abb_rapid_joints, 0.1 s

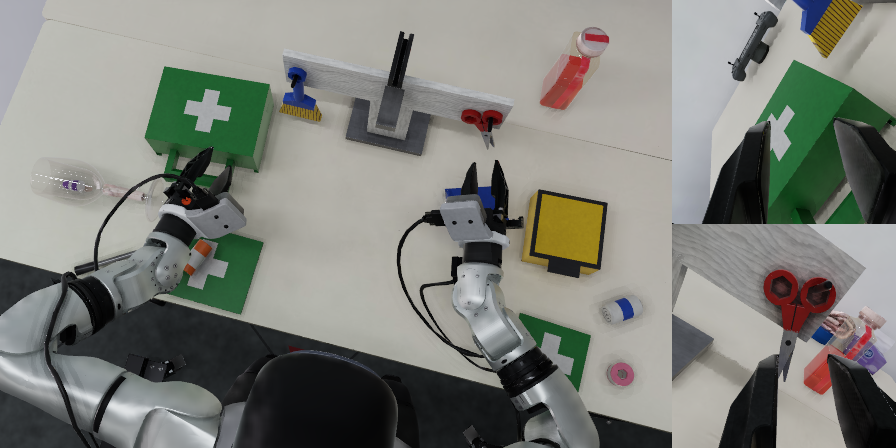R joints -38 -47 43 -11 27 17 -34, 400 -122 133, 99 15 -1, 14 -85 51, 24. L joints -31 91 -61 -20 -31 0 34, 329 229 109, 96 -16 -24, -29 -56 -77, 35. Camera 74 -2 940, 25 6 -97, 24 -97 0
T_ROB_R: MoveAbsJ [-37.8,-47.1,42.6,-10.8,26.9,17.5,-34.5], vmax, fine, tool0;
T_ROB_R: g_MoveTo 24.4;
T_ROB_L: MoveAbsJ [-31.4,90.6,-60.6,-19.6,-30.9,0.4,34.3], vmax, fine, tool0;
T_ROB_L: g_MoveTo 34.6;

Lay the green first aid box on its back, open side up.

T_ROB_R: MoveAbsJ [-37.7,-47.1,42.5,-10.8,27.0,17.5,-34.5], vmax, fine, tool0;
T_ROB_R: g_MoveTo 25.5;
T_ROB_L: MoveAbsJ [-29.5,96.2,-64.6,-21.3,-19.1,7.2,32.2], vmax, fine, tool0;
T_ROB_L: g_MoveTo 35.2;
